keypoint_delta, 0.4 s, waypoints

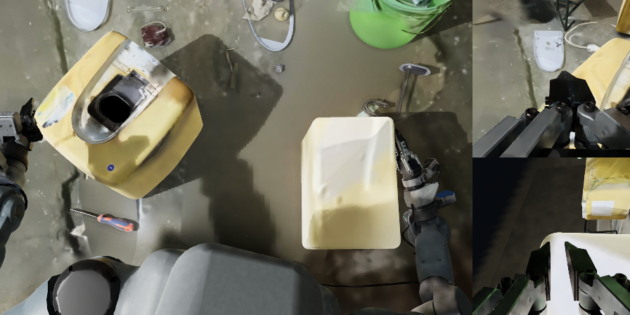R 433 1175 319, -37 -28 89, -11 96 25, 15. L -483 1009 353, -3 42 91, 100 0 3, 0. Camera 1443, 0 98 21, 100 0 0

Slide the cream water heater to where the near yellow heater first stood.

R490501503496499497494508498 L500500500500500500500500500
